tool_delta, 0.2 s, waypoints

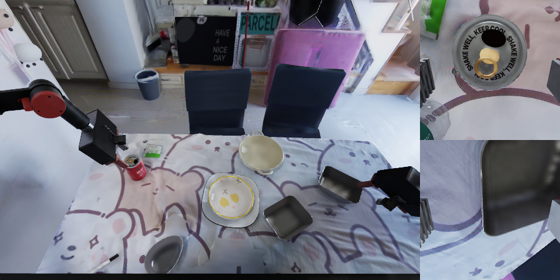R 511 585 291, -16 89 42, -73 -39 56, 70. L -290 546 407, 29 95 9, 26 1 -96, 70. Base. Head 0 49. Camera 671, 0 75 66, 100 0 0

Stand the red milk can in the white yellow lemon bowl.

R500500500500500500500 L500500507500500500499
